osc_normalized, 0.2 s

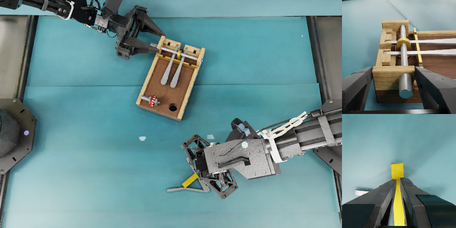R -84 -85 18, 0 -2 -100, -80 -60 1, 0. L 266 40 52, -32 -94 -14, -95 32 0, 45. Camera -134 -1 685, 28 1 -96, 1 -100 0

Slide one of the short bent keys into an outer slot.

[-0.001, 0.002, 0.013, 0.000, 0.000, 0.000, 0.11, 0.000, 0.000, 0.000, 0.000, 0.000, 0.000, 1.00]
